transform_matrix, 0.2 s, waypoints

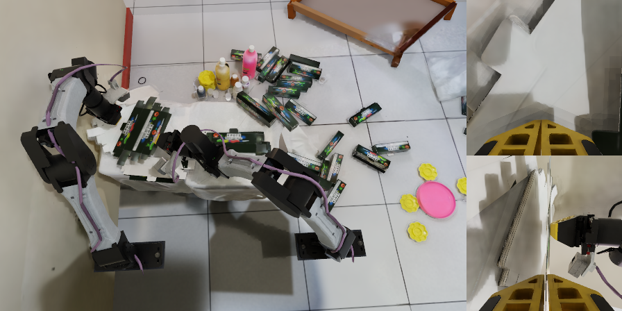R 341 214 74, 34 89 -30, 11 28 96, 2. L 450 382 28, -1 -4 -100, -51 -86 4, 0. Camera 33 -8 846, 31 -2 -95, -5 -100 0
right matrix: -0.936 0.105 0.335 0.341 0.351 0.276 0.895 0.214 0.002 0.955 -0.295 0.074; gripper: 0.002
left matrix: 0.857 -0.515 -0.011 0.450 -0.515 -0.856 -0.041 0.382 0.011 0.041 -0.999 0.028; gripper: 0.000

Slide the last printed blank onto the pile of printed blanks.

right matrix: -0.936 0.072 0.345 0.342 0.353 0.232 0.907 0.218 -0.015 0.970 -0.243 0.092; gripper: 0.000
left matrix: 0.858 -0.512 -0.030 0.448 -0.513 -0.857 -0.049 0.382 0.000 0.057 -0.998 0.023
